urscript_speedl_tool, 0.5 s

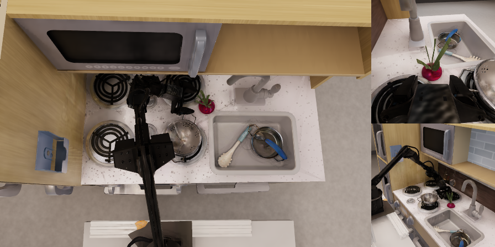R 72 808 248, 87 48 -12, -14 0 -99, 54. Camera 917, 7 97 22, 100 -7 0

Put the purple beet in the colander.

speedl(in_tool([0.024, -0.007, 0.067, 0.01, 0.00, 0.02]), a=5)
rq_move(2)
